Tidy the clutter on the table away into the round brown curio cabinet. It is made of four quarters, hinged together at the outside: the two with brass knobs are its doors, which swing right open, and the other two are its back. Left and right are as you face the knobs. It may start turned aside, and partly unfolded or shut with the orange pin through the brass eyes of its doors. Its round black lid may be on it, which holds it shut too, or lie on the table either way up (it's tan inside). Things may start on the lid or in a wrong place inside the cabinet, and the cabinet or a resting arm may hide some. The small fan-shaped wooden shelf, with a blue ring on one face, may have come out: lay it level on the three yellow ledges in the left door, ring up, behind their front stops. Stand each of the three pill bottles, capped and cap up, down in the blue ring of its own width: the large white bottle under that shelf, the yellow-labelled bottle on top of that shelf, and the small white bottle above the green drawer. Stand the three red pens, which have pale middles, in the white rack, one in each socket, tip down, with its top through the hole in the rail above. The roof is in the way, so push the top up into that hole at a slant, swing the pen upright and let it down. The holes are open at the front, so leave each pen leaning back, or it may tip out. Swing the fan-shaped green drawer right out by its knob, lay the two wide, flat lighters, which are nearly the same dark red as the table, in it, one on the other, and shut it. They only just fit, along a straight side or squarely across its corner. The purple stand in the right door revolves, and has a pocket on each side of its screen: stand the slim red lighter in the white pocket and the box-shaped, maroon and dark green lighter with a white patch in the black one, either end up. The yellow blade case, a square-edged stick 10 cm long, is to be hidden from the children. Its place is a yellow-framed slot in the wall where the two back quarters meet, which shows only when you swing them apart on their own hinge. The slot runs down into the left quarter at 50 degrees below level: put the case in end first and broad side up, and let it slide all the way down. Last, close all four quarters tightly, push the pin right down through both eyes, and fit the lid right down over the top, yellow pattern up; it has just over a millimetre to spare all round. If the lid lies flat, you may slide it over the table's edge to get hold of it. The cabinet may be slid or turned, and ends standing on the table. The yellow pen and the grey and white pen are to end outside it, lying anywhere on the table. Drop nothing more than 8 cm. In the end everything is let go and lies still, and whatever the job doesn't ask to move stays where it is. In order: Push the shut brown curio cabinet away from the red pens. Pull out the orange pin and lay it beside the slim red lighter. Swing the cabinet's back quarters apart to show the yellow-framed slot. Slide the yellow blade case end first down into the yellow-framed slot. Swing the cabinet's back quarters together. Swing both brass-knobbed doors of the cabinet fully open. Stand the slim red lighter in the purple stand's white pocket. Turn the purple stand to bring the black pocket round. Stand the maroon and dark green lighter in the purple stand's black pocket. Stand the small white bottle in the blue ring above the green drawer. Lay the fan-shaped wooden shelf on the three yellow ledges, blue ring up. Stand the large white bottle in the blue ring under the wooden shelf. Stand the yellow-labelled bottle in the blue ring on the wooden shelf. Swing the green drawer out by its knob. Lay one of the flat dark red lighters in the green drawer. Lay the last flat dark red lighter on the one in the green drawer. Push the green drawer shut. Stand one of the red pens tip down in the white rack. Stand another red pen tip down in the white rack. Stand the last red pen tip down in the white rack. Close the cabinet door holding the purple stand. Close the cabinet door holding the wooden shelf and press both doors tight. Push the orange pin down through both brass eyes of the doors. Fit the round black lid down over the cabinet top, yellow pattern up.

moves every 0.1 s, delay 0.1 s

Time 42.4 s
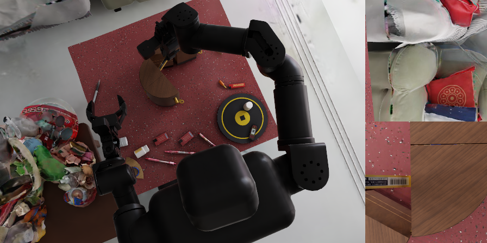C582 R484778352492599491436502577012e560692317 L425770312479527594598499522095e466763175

R498503499
R498503499
R498503498
R498503498
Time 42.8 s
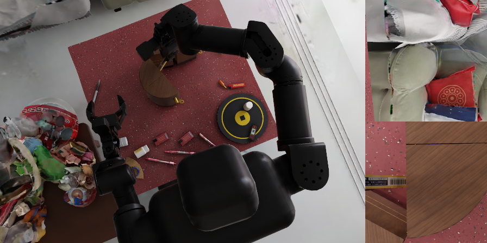C582 R483780351492599491436502577012e559692317 L425770312479527594598499522095e466763175

R498503498
R498503498
R499503498
R499503498e501508500
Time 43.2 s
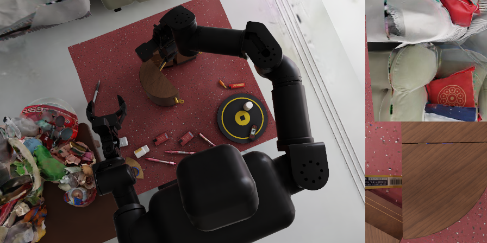C582 R482780351492599491436502577012e559693317 L425770312479527594598499522095e466763175

R498504498e500508500
R498504498
R497505497
R497504496
